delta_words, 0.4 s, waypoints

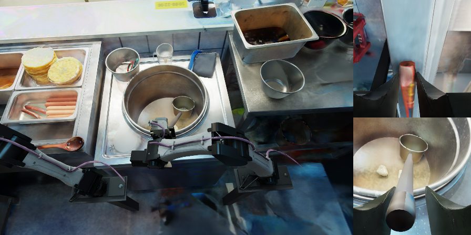R -47 804 370, 10 30 95, 98 -19 -4, 41. L -694 775 279, -9 100 -1, -7 0 100, 24. Camera 1152, -1 88 48, 100 2 0

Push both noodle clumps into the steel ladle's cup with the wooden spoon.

R left 6 up 2 away 6 cw 1 close 1 L tipaway 0 close 24
